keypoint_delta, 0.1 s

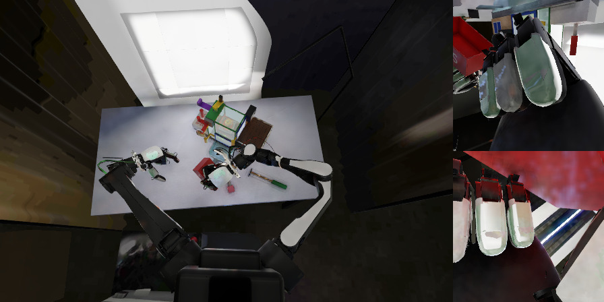R -73 1071 290, -18 98 -2, 62 13 77, 83, tips 40 130 77, 45 20 85, 24 79 11, 36 79 -5, 51 78 -21. L -268 1091 315, 77 42 -47, 52 0 85, 90, tips 16 -133 69, 17 -17 74, 16 -78 7, 32 -76 -5, 50 -74 -17. Camera 1191, 0 94 35, 100 -1 0

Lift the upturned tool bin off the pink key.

R492506487503499551445488485t500500500 L500500500503500506497500494t500500500i500500500l500500500
